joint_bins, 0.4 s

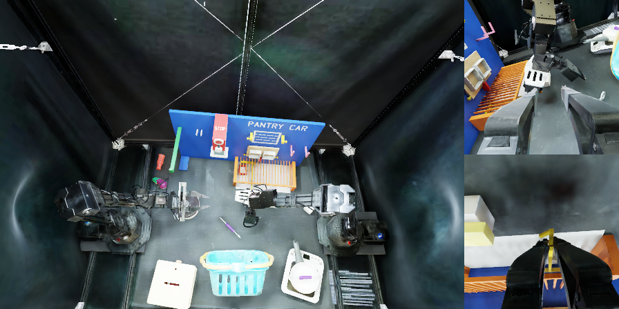R joints -11 24 15 146 -55 107, 178 -77 28, 45 -5 -89, 12 99 0, 4. L joints 31 -10 72 34 -63 1, 82 123 183, 1 -100 -5, -96 1 -27, 25. Camera -231 66 1244, 45 -4 -89, 1 -100 5

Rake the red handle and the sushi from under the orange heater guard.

134 128 129 130 127 135 0 128 128 128 128 128 128 108
